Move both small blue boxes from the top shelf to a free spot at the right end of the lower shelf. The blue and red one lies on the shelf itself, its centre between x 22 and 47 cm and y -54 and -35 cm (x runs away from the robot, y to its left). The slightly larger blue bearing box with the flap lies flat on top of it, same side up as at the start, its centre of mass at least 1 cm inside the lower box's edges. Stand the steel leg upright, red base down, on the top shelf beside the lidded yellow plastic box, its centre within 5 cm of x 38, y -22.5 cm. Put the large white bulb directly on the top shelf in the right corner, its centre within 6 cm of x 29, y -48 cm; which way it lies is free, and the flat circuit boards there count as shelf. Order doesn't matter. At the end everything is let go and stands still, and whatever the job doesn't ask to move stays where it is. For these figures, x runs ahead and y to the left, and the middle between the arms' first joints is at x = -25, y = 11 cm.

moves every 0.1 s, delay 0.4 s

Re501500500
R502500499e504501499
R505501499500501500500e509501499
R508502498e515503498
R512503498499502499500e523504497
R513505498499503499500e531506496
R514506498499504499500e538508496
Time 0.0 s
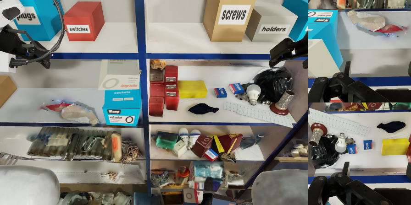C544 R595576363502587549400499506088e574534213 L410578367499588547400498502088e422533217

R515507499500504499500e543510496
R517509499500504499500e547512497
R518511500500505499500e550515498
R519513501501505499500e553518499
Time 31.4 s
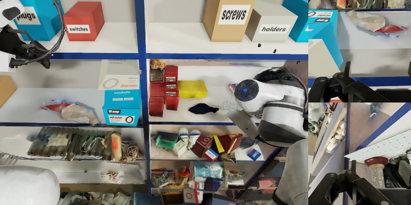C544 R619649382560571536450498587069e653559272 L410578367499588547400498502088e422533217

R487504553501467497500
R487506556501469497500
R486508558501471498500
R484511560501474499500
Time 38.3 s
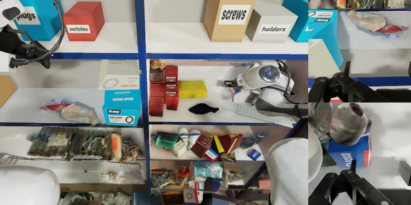C544 R606664451500572569400500501069e648575312 L410578367499588547400498502088e422533217

hold
hold
hold
hold
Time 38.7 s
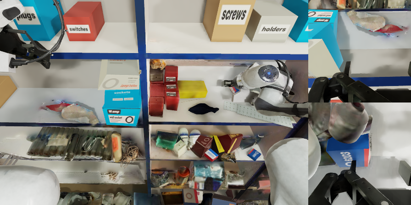C544 R607664452500572569400500500069e647575313 L410578367499588547400498502088e422533217

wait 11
R499501499
R499503500
R499504500
R497506500
R496507501
R493508501
R490508501
R486508502
R483509502
R480508503
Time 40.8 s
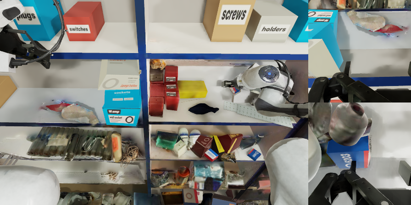C544 R606665452500572569400500500069e648575312 L410578367499588547400498502088e422533217

R479509504
R482509504
R483509504
R485508504
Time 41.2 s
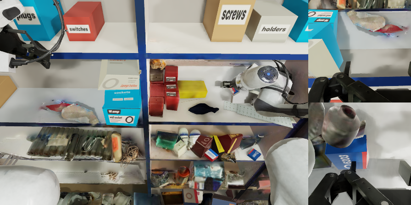C544 R604665451499573569400500499069e647575312 L410578367499588547400498502088e422533217

R485508504
R484508504
R484508504
R486508505
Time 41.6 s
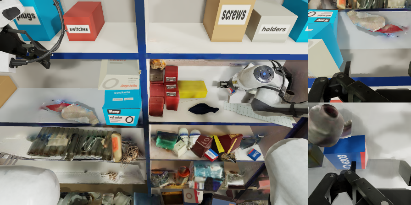C544 R600665451499573569400500498069e647574314 L410578367499588547400498502088e422533217

R489508505
R492509505
R493509505
R500500500500500500500
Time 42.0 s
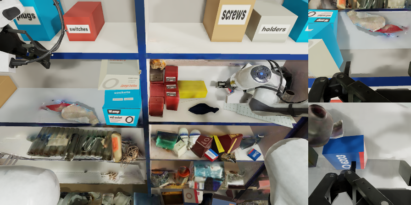C544 R597665451499573568400500498069e646574314 L410578367499588547400498502088e422533217

hold
hold
hold
hold
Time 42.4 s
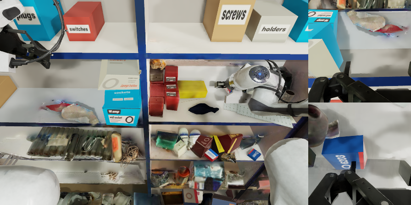C544 R597665451499573569400500499069e646574315 L410578367499588547400498502088e422533217

hold
hold
hold
hold
R499501500
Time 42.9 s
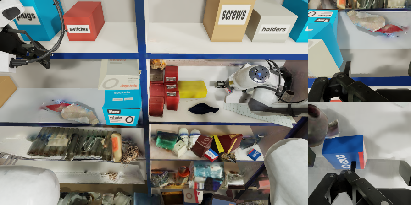C544 R597665451499573569400501499069e646574315 L410578367499588547400498502088e422533217

R497501500
R494502500
R490503500
R486503501
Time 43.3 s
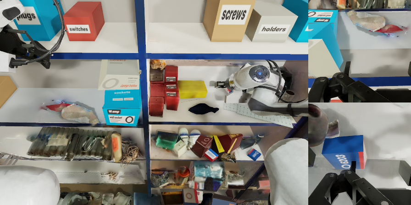C544 R597665451499573568400501498069e646574315 L410578367499588547400498502088e422533217

R487504501
R487505502
R487505503
R485506504
R484506504
R483506504
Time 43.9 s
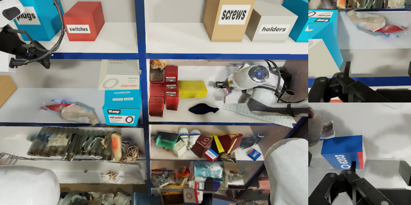C544 R595665450498573568400500497069e646574315 L410578367499588547400498502088e422533217

R485507504
R489507504501503500500
R492506504501503500500
R493506504502503500500
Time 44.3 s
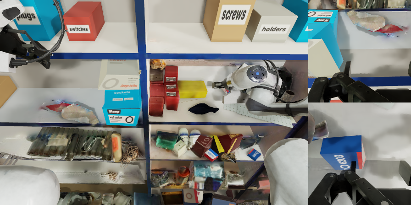C544 R592665450498573568400501496069e646574315 L410578367499588547400498502088e422533217

R493506504
R500500500500500500500
hold
hold
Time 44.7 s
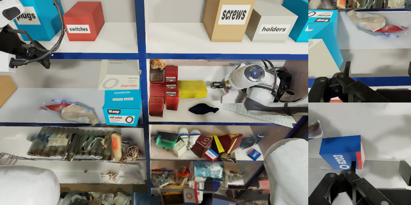C544 R591665450498574568400501497069e645574316 L410578367499588547400498502088e422533217

hold
hold
hold
hold
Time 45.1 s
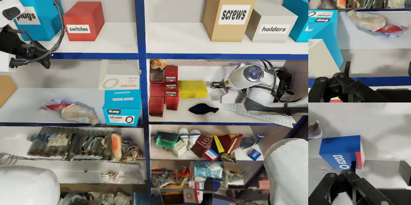C544 R591665450499573568400501497069e645574316 L410578367499588547400498502088e422533217

hold
hold
hold
hold
R501495501503500500508
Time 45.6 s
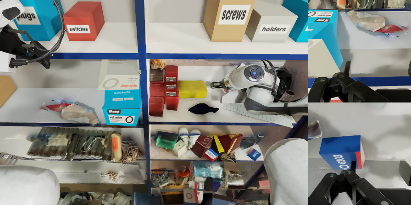C544 R591665450498574567400501497069e645574316 L410578367499588547400498502088e422533217

R502489502505500501508
R510485503507499501507
R519483505508498500500
R528485506507497500500
R532489508505496499500
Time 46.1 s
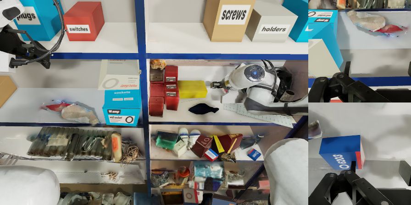C544 R591665450498574567400501497070e645574316 L410578367499588547400498502088e422533217

R525493509504497498500
R520501508500497498500
R515506508497497498500
R510506508497497499500
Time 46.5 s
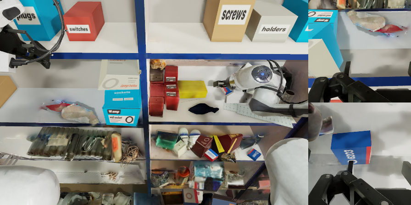C544 R596662450495571570400499494077e647574313 L410578367499588547400498502088e422533217

R507507509497498498500
R503507509497498497500
R501507508497499497500
R501503508498499497500
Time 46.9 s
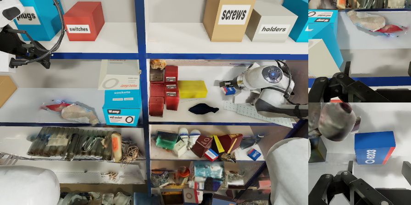C544 R602663450493572569400498491077e648575311 L410578367499588547400498502088e422533217

R502502508498499497500
R503503507497499497500
R503503507497499497500
R503502507498500496500
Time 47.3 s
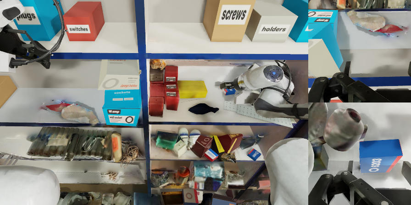C544 R603667450491574566401498490077e647575312 L410578367499588547400498502088e422533217

R503500507498500496500
R503498507499500496500
R504496507500500496500
R505495506500500496500
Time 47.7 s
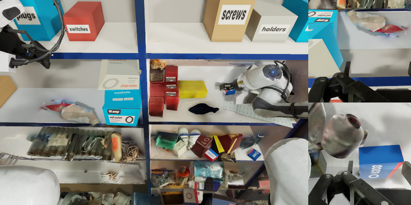C544 R603669450490577564401497489077e647576314 L410578367499588547400498502088e422533217

R505495506500500496500
R505495506500500496500
R504495506500501496500
R502495504
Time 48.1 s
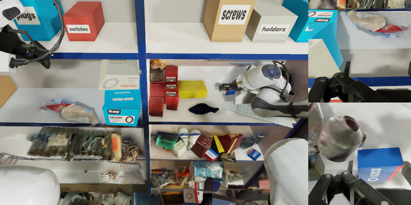C544 R602670450490577563401497488077e646576315 L410578367499588547400498502088e422533217

R501497502
hold
R502502498
R501503498
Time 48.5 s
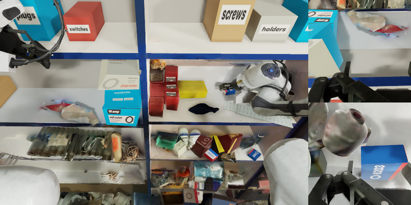C544 R603669451492577563401500488077e645574316 L410578367499588547400498502088e422533217

R500503498
R499501499
hold
hold
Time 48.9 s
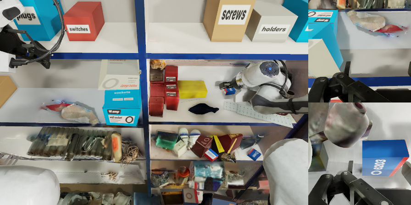C544 R604668452494578563401501488077e644572317 L410578367499588547400498502088e422533217

hold
R498500499
R498500499
hold
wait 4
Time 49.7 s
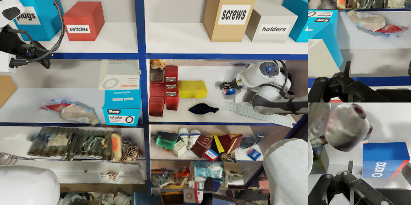C544 R604669452494578562401501489077e644572317 L410578367499588547400498502088e422533217

hold
hold
hold
hold
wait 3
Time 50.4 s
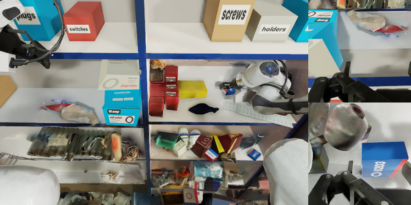C544 R604669451494578562401501489077e644572317 L410578367499588547400498502088e422533217

hold
hold
hold
R501500501500499500460
